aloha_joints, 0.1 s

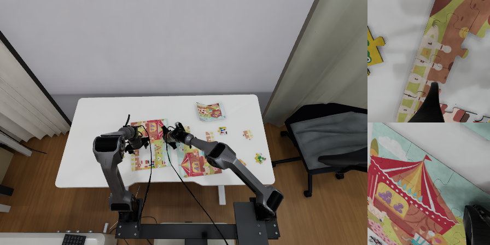R joints 50 156 -125 -3 33 108, 395 163 16, 32 37 -88, -75 -47 -47, 0. L joints -1 113 -54 3 32 -31, 316 305 48, 1 1 -100, 47 -88 0, 61. Camera -142 33 1144, 50 2 -87, -1 -100 -2
[-0.009, 1.977, -0.935, 0.056, 0.554, -0.547, 0.61, 0.872, 2.720, -2.185, -0.058, 0.583, 1.884, 0.00]

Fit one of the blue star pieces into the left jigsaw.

[0.079, 2.036, -1.086, 0.029, 0.644, -0.585, 0.63, 0.874, 2.736, -2.170, -0.064, 0.557, 1.892, 0.00]
